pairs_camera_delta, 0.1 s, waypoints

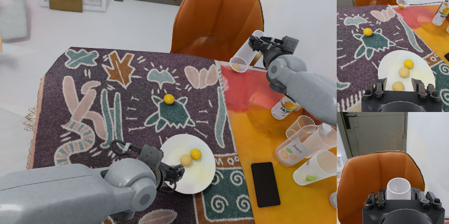R 327 -270 1088, -3 -53 85, 96 21 17, 53. L 8 138 826, 28 -3 96, 89 38 -25, 57. Camera 868, 24 -51 -83

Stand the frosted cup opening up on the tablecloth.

R: position x=-8 y=+13 z=+17 rotation rx=-0.3 ry=-0.1 rz=+0.1 grip=-7 | L: position x=-17 y=-6 z=-14 rotation rx=+1.2 ry=+7.0 rz=-12.5 grip=+6
